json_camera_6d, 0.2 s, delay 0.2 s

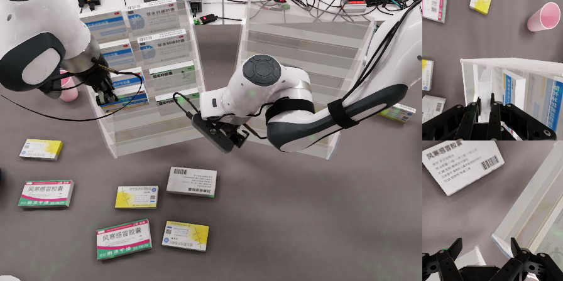R 17 -21 881, -23 32 92, -75 -65 4, 88. L -254 -118 775, 7 32 95, -24 -91 32, 19. Camera 799, -4 -52 -86
{"right": {"position": [0.017, -0.021, 0.881], "rotation": [-0.616, 0.686, -0.388, -0.755, -0.655, 0.040], "gripper": 0.088}, "left": {"position": [-0.254, -0.118, 0.775], "rotation": [-0.968, 0.251, -0.016, -0.243, -0.915, 0.323], "gripper": 0.019}}

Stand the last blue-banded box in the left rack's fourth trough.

{"right": {"position": [0.012, -0.016, 0.890], "rotation": [-0.617, 0.685, -0.387, -0.752, -0.659, 0.033], "gripper": 0.089}, "left": {"position": [-0.252, -0.101, 0.796], "rotation": [-0.968, 0.251, 0.007, -0.235, -0.916, 0.325], "gripper": 0.018}}
